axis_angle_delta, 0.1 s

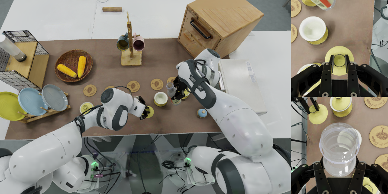R 382 -205 158, -17 41 -90, 98 -4 -20, 62. L 295 -50 132, 7 -50 -86, -99 -13 0, 28. Camera 12 -26 1025, 38 -2 -92, -4 -100 0

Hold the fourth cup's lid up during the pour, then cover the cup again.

right position: 6.2 1.2 2.0; rotation: 0.68 -0.62 -0.40 9.9; gripper: 2.2
left position: 0.0 0.0 0.0; rotation: 0.87 0.24 -0.44 0.1; gripper: 0.0
